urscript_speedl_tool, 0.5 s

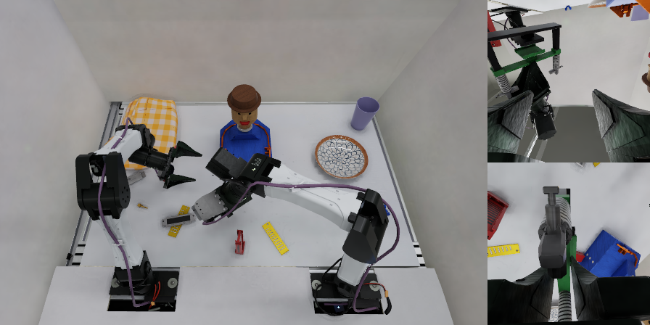R -49 763 348, -40 92 6, -56 -30 77, 20. L -170 760 455, 91 40 -12, 18 -12 98, 84. Camera 935, -2 85 53, 100 2 0

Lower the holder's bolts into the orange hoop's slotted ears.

speedl(in_tool([0.082, -0.026, -0.040, -0.31, 0.12, -0.87]), a=5) # right
rq_move(255) # right
speedl(in_tool([-0.076, -0.131, 0.074, 0.29, -0.09, 0.15]), a=5) # left
rq_move(31) # left
